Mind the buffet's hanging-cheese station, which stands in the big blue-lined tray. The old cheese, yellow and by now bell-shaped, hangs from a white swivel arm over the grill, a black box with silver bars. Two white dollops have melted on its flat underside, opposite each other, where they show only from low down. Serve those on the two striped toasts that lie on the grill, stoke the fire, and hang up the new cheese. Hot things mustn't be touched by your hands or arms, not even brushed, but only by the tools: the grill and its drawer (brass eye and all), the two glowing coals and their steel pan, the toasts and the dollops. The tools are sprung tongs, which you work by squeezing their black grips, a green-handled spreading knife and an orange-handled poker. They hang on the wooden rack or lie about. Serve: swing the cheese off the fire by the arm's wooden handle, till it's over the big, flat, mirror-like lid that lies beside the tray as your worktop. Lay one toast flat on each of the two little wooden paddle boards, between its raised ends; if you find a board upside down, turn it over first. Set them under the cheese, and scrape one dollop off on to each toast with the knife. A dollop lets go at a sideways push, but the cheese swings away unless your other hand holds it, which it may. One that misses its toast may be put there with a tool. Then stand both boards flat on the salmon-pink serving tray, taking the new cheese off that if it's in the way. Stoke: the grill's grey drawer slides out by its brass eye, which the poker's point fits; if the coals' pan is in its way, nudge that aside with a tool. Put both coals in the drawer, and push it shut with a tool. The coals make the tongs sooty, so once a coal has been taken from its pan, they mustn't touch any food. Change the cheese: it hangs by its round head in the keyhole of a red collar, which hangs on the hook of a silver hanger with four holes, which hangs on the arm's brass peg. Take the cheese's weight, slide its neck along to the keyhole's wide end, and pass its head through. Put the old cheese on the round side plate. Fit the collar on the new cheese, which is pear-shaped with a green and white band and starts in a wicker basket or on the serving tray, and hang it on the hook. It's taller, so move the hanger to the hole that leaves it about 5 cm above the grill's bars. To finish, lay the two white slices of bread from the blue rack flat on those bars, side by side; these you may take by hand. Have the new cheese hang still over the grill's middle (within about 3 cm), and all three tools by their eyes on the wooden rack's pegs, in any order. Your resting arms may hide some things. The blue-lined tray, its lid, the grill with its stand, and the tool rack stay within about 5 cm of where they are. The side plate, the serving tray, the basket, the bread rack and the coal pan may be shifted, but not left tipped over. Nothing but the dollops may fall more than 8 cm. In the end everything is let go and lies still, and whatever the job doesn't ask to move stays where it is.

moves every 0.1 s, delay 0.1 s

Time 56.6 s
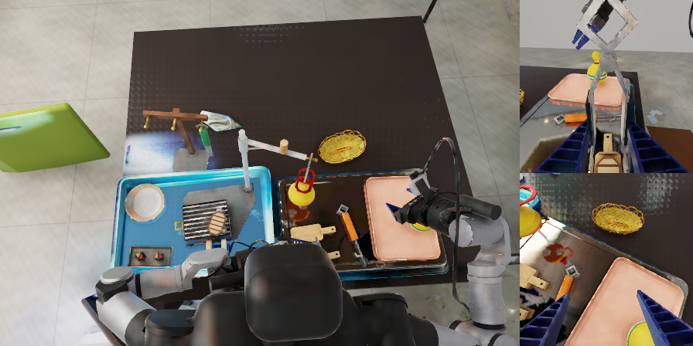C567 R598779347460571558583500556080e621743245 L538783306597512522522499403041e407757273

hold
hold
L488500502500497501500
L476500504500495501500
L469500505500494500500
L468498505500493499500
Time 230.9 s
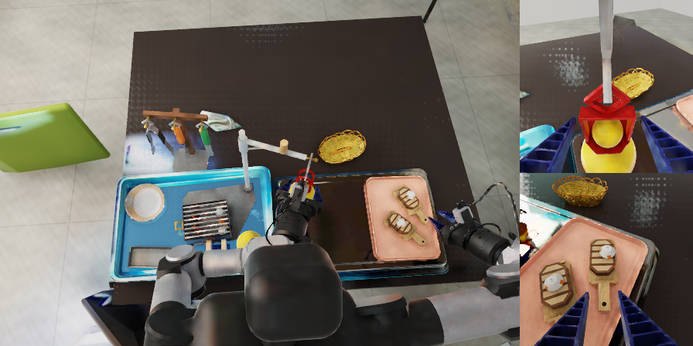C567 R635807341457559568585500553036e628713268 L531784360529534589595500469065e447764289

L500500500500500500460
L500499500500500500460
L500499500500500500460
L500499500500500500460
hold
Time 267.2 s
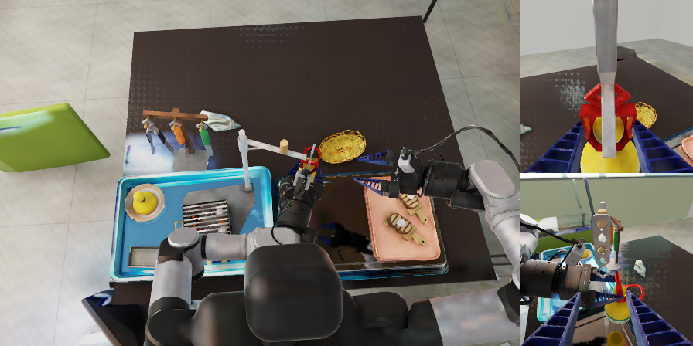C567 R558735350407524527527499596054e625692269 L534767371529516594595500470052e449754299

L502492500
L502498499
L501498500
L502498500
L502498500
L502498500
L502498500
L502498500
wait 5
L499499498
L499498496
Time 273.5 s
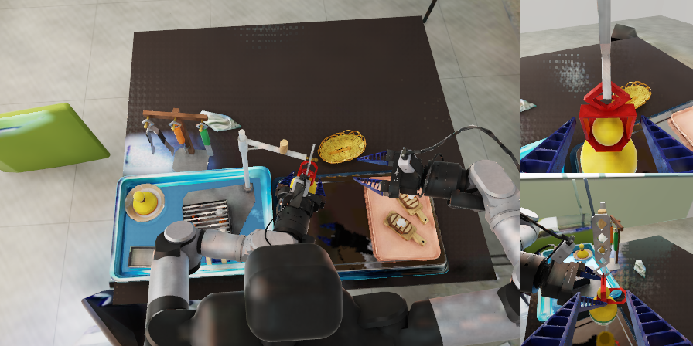C567 R558735350407524527527499596054e625692269 L531770360528531591595500470078e446750302

L491492476498500500500
L486493477497500500500
L477496490492498501512
L470501500487497501512
L466501505487495501508
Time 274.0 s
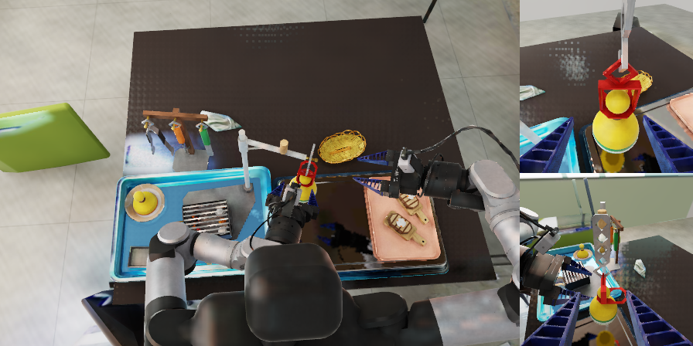C567 R558735350407524527527499596054e625692269 L521769352526542587596498473089e441750301

L466503503487495501500
L468507497487496501500
L470511492488496501500
L474515487489497501500
L476517484489497502500
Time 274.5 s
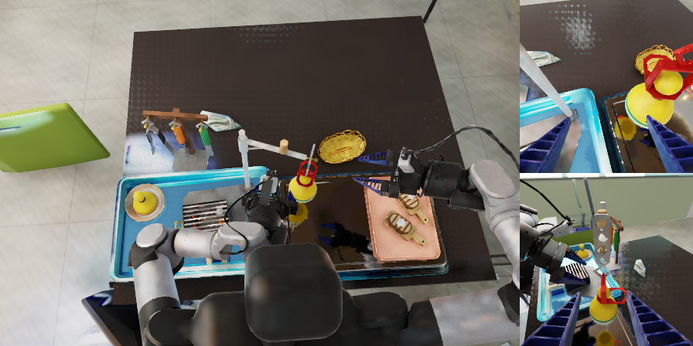C567 R558735350407524527527499596054e625692269 L505775350518562576598495481091e431748300

L477519482489497502500e483493498
L478519482490497501500e481490499
L478517483491498501500
L479518482491498501500
L478519482490497501505
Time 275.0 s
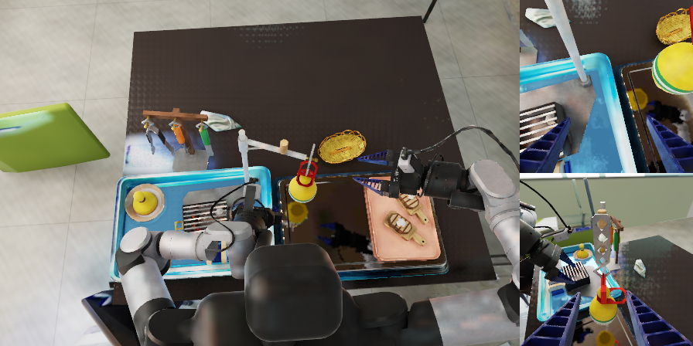C567 R558735350407524527527499596054e625692269 L493785340513576564599495487091e422746297

L477520482490497502505e480486498
L477519483490497502500e479481499
L478517483491498502500
L479518482491497501500
L478520481490497501500e481488493
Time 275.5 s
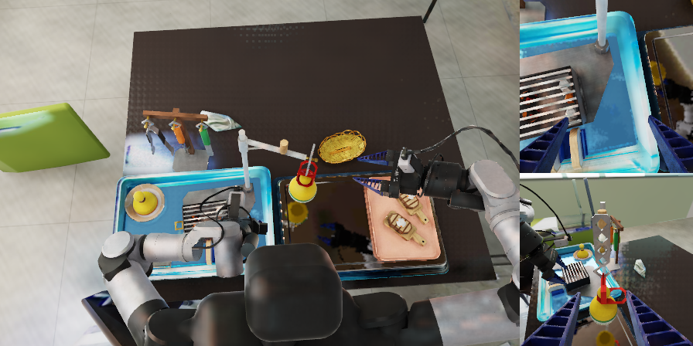C567 R558735350407524527527499596054e625692269 L481795331507587549600496494095e413742293

L478519482490497501505e481483494
L477518483490497502505
L478519482490497502500
L478519483490497501500
L486511490494498500500e490491495
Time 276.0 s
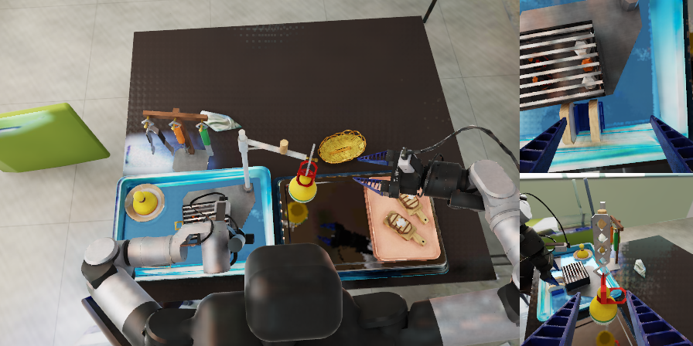C567 R558735350407524527527499596054e625692269 L469806321503595532600497500100e405739289

L488509492495498501500e492490498
L488510490495499501500
L487511490495499501500
L491508492496499501500
L493506494496499501500
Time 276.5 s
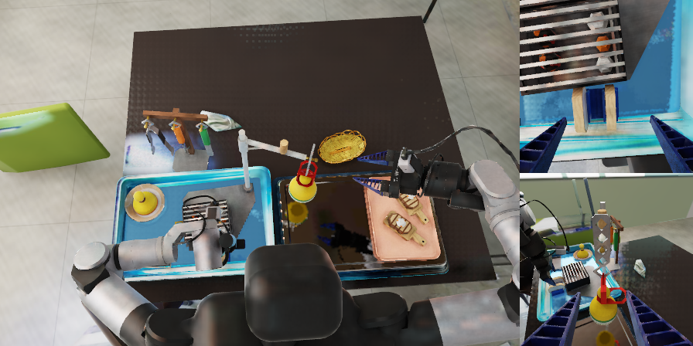C567 R558735350407524527527499596054e625692269 L464810317501597525600498503100e401736286

L494506494496499500500
L494505495
L495504496498500500500
L496503497
L496503497498499501500
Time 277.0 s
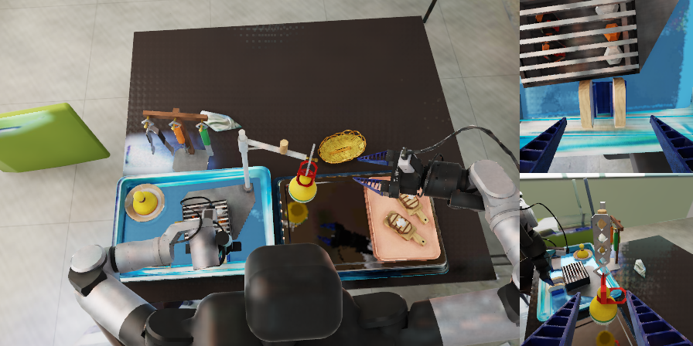C567 R558735350407524527527499596054e625692269 L461813314500598520600499504100e399736284

L496504496
L497504496498500500500
L498502497
hold
hold
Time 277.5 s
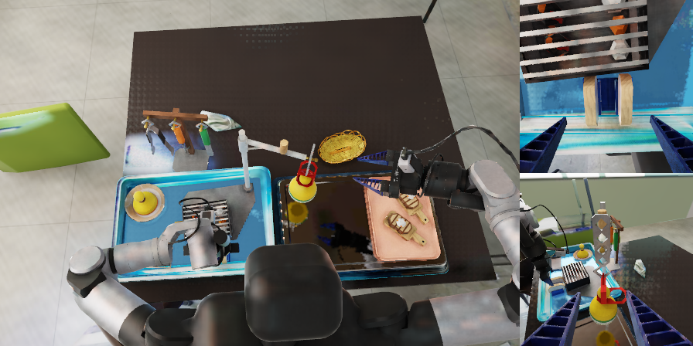C567 R558735350407524527527499596054e625692269 L459814313500598518600500505100e399736283

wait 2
L501511501
L501521502
L501525500
L500522501
L500518500
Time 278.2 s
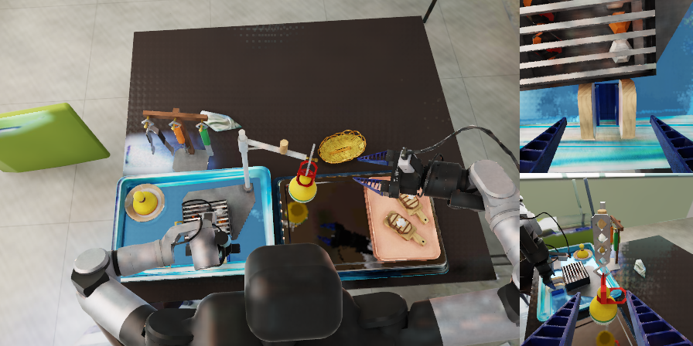C567 R558735350407524527527499596054e625692269 L460823314500598518600499505100e400740282

L500514500
L501512500
L501510501
L500506500
L500505500
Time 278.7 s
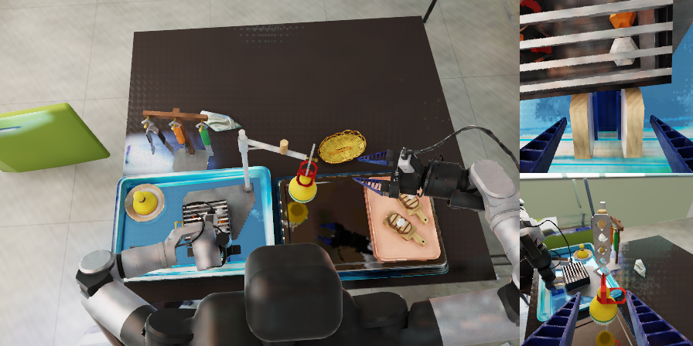C567 R558735350407524527527499596054e625692269 L460828314500598518600499505100e401743282

L500506500
L501507500
L501507500
L501506500
L500504500500500500494
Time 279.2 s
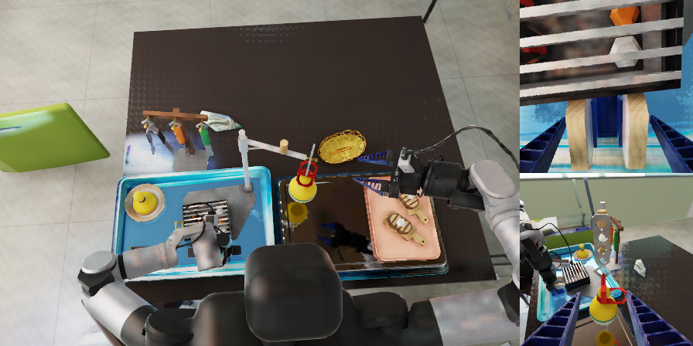C567 R558735350407524527527499596054e625692269 L460831315500598518600499505100e402744281

L500502500500500500494
L500500500500500500487
L501500500500500500487
L501500500500500500487
L501500500500500500487
